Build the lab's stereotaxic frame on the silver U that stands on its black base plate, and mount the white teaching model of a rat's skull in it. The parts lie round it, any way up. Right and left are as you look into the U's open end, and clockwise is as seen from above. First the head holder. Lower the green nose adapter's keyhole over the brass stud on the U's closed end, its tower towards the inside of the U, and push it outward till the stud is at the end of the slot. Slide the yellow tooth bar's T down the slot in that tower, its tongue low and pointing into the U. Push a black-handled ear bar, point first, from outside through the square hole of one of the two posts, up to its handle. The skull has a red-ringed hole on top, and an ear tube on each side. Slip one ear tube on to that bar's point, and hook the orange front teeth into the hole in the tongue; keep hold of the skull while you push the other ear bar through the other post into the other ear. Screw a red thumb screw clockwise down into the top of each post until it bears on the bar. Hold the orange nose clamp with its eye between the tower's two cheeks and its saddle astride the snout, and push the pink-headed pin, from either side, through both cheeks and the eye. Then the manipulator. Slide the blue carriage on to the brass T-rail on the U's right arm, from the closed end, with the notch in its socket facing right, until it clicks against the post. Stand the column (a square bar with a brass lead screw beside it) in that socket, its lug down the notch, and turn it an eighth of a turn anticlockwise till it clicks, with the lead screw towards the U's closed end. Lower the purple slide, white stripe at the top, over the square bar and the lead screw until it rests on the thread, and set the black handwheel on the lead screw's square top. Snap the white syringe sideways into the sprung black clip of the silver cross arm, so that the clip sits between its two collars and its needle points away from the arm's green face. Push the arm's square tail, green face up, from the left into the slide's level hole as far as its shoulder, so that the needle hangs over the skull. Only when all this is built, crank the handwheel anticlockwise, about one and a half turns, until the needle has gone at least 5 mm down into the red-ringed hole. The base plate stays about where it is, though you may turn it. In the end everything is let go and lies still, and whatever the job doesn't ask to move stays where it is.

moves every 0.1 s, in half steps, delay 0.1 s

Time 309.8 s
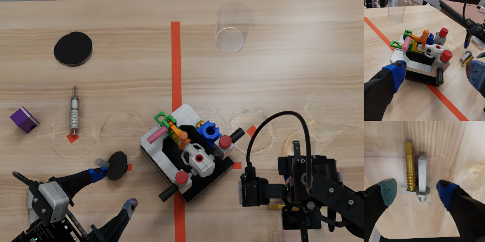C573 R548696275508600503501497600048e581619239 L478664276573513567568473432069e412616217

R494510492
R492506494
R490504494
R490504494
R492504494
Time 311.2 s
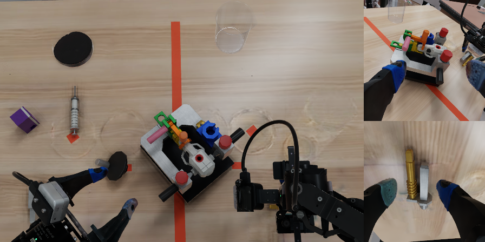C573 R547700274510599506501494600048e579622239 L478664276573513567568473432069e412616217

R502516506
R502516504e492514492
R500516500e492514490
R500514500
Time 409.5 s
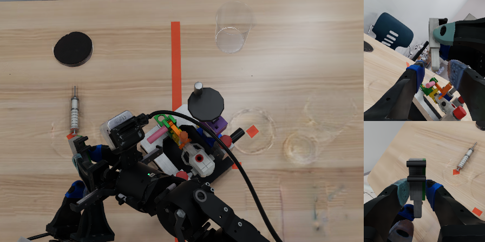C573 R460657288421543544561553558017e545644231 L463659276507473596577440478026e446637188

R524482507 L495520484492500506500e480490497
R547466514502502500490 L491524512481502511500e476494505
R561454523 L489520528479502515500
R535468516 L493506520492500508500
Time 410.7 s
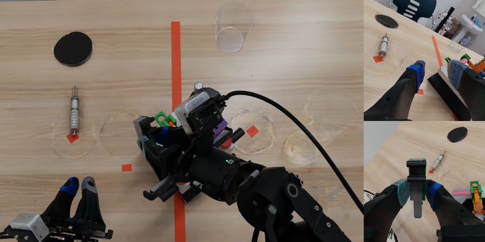C573 R487646292424542549565546560017e565638229 L459672282511506599588453493026e440635189

R542494494504502498490 L491506520492500508500
R557496489506502498490 L489516524483500513500
R575498489510504496490 L487516531481500515500
R542498490 L491504524492500508500
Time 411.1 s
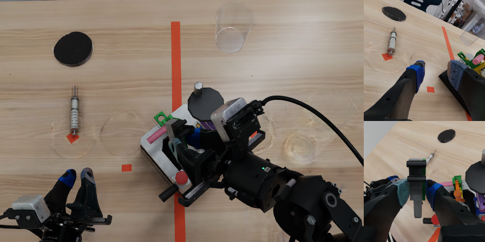C573 R498645291426541553567542562018e573633223 L457676286511518598591460497026e438636192

R541506488504502498490 L491506522492500508500
R553506482508502500490 L489516526483502513500
R571514479508504494490 L487516531481502515500
R541508486e522468467 L491504522492500508500
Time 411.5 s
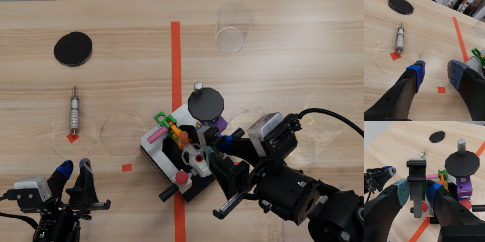C573 R509646289428539557569536563018e581625215 L455679291509530595594467501026e437637195

R537512484504502498490e516470467 L493506520492500508500
R549516478510504500490 L491518524483500513500
R563530471508506496490 L486516533481502515500
R539520482 L484522537477502519500
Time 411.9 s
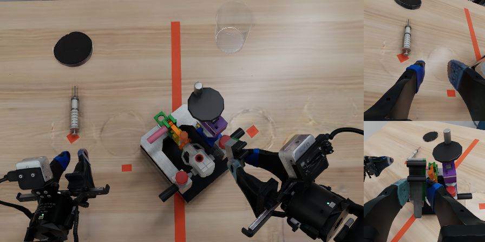C573 R519648285429536560570530564018e585618208 L453682295507540591596473504026e436638200

R512508495 L482528543475502523500
R500496502 L482528547473502523500
R498496502 L480526545473500521500
R498496502 L487514529485500513500
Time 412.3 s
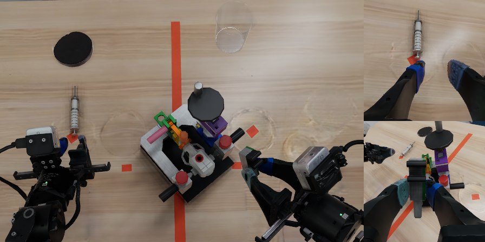C573 R523650283431538561572529563018e587614205 L450689303501558582599489507026e435640211

R498496502 L491512526487500511500
R500496502 L491522522483502513500
R500496502 L489516528485500511500
L495510520490500508500
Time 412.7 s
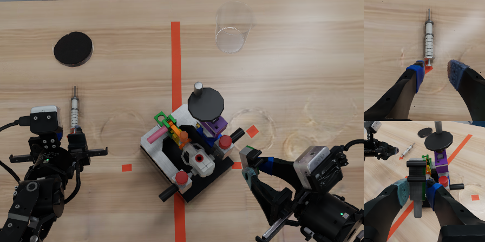C573 R523650283431537562572529563018e587614205 L446692308496566575600499507026e435640219

L499510514494500504500
L499512512
L502514510498500502500
L502512510
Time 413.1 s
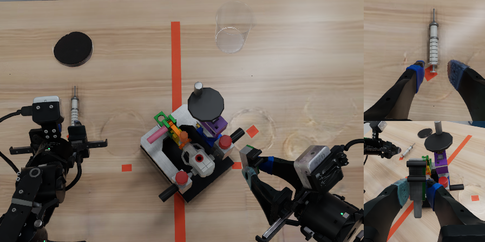C573 R523650283431537562572529563018e587614205 L445694310493570571600502508026e436640224

L503510512498502502500
L501508512
L504504508
L504502504
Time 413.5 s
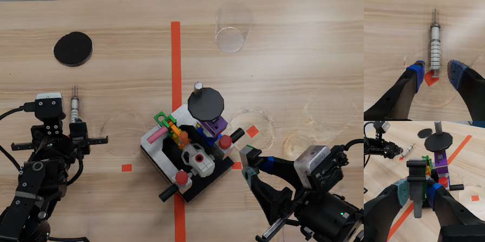C573 R523650283431537562572529563018e587614205 L445696312492571570600503507026e437640226

L506500502
L506498502
L506500502
L506500502
L504498502
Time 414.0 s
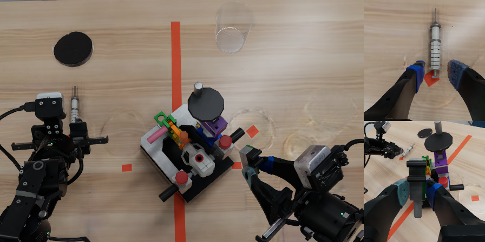C573 R523650283431537562572529563018e587614205 L445697312493571570600503507026e437640226

hold
hold
L500510508
L499520514498502500500
L500518508
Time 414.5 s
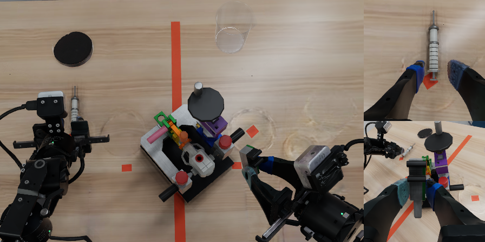C573 R523650283431537562572529563018e587614205 L445698314493570571600503506026e438640227

L498514508
L498514510
L500514510
L498508506
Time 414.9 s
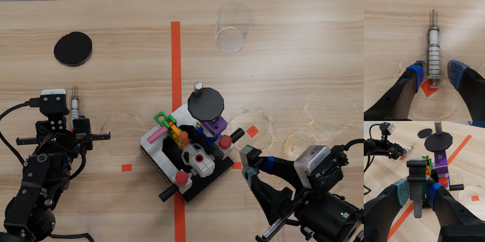C573 R523650283431537562572529563018e587614205 L445701315494571570600503506026e440640231

L500508506
L500510506
L502514508
L500512506
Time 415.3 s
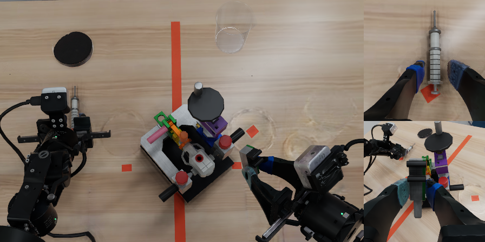C573 R523650283431537562572529563018e587614205 L445702317494571570600503506026e441640233

L500506504500500500473
L500502502500500500473
L500502500500500500486
L500502498500500500489
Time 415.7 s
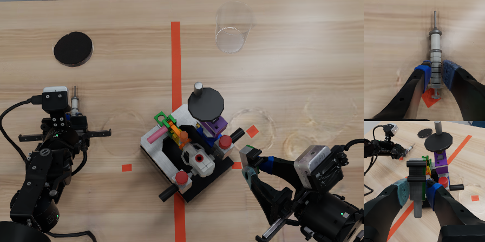C573 R523650283431537562572529563018e587614206 L445703318494571570600503506012e442640234

L500502498500500500489
L500502498500500500489
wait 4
R488496507510498490490 L504470500506502504490
R475494515521494481490 L506440500512506509490
R467490515525492479490 L512436501521510515490
R467490515527494481490 L504450498527510519490
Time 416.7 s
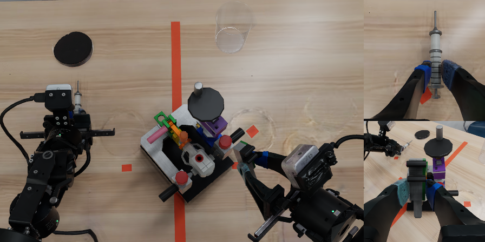C573 R520649285433538564572515568018e586616207 L447696318493566575600507503012e440640231

R465488514527494481490 L512462493527512519490
R465488516525496479490 L508460494527512519490
R465488516525496479490 L508456496529512519490
R465488516525494481490 L508454496529512519490
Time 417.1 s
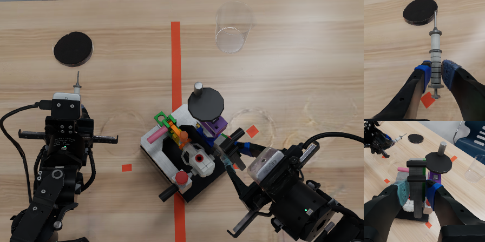C573 R514647288436537568570490571018e583622210 L449687318492548587598521497012e438640225

R465490514525494481490 L510456496527512519490
R465490516527494479490 L508454498527512519490
R465490516525494479490 L508452498529514519490
R467490517525494479490 L508452496529514519490
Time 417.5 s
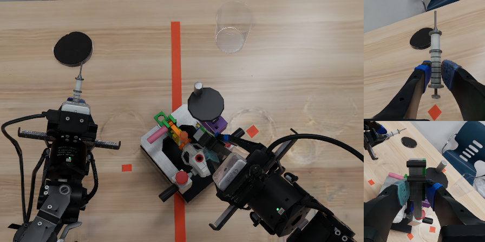C573 R508645291439534571562465570018e579628214 L452678318495528596594535494012e436640221

R467490517527494479490 L508452496527512519490
R465492516525494479490 L508452498527512519490
R465494516523494479490 L508450500529514519490
R465492516525494479490 L508450498527514519490
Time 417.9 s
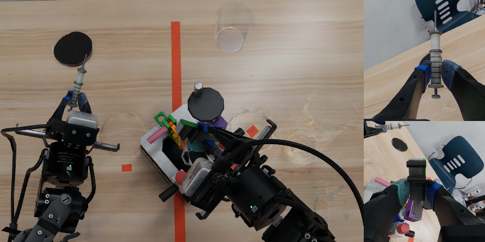C573 R501642294441530575551442563018e575632219 L455667318503507600587548494012e434639220

R467494517525494477490 L506452498527514519490e498500492
R465494514525494477490 L508450500529514519490e500500494
R465492516525496479490 L502452500527512517490
R465492516525494479490 L506450500527514519490
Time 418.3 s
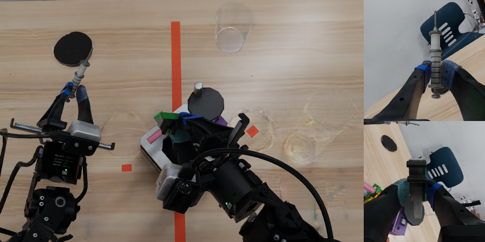C573 R495641297442525578537423552018e570635224 L458658317515489598579561495012e433639219

R465492516525494477490 L506446502527514521490
R467492517525494477490 L504446504527514521490
R465492516525494479490 L506446502529514519490e496496508
R467492517525494477490 L506448500529514521490e498498510
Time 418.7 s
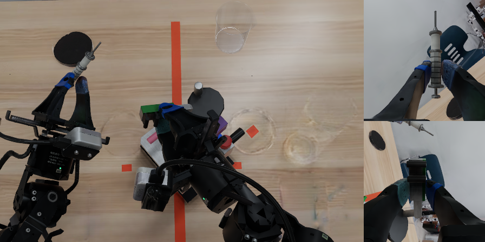C573 R489639300443520579521410538018e566637230 L461647317529473592569572499012e431637221

R478496509515496487490 L502448502527514519490
R490498504e486506499 L508448502525516519490
R494498502 L504448504525514521490
R494498500 L506448502527516521490
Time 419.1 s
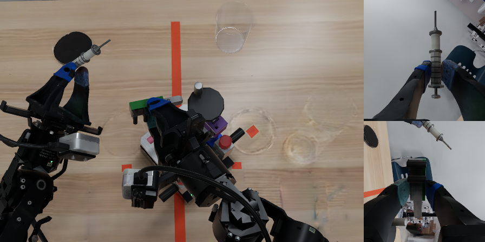C573 R486639301442519580512406531018e564637233 L464638316544462581559580506012e430636224

L506450502527516521490
R498500500 L506452502525516523490
L506452500525516523490
L506452500525516523490e497490524
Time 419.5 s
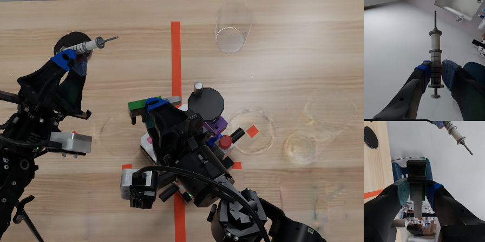C573 R485639301442519580512406531018e563638232 L466628316560456567548587515012e428633229

L508456500525516523490e501490526
L502452502525514521490
L506454500525516523490
L508456500523516523490
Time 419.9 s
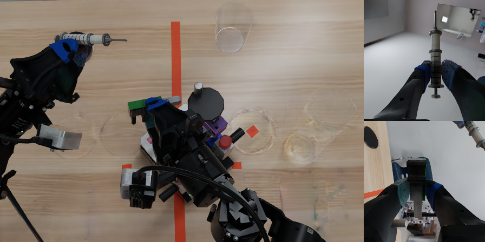C573 R485639301443518580512406531018e563638232 L469620315575457550535590525012e427630234

L506462498523514523490
L506464496523516523490
L506466496523516525490
L506464498523514525490
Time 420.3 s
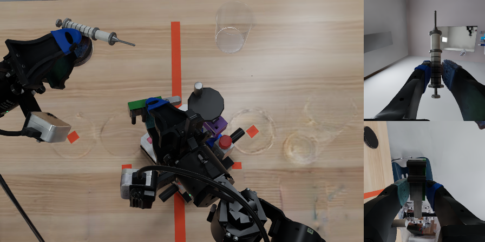C573 R485639301443518580512406531018e563638232 L472614313587464534524591535012e426626241

R500500502 L506466496523514525490
L506470494521516527490
L506474494521516527490
L506474494521514527490
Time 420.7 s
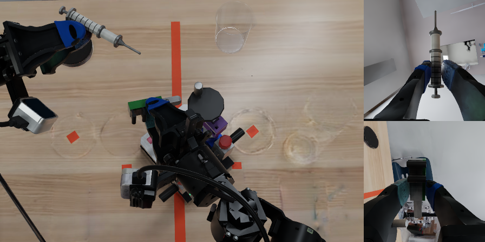C573 R485639302443519580512406531018e563638232 L474609312596478518512588545012e426620247

L508480492521514527490
L510482490521516527490
L508486490521514527490
L511486488521514527490
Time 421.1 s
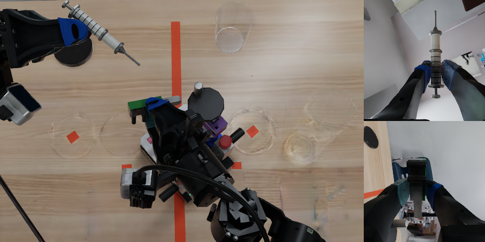C573 R485639302443519580512406531018e563638232 L476606310600497505500583556012e426613251

L513492485519514527490
L511496484519514529490
L509500482519514531490
L509502480519514531490
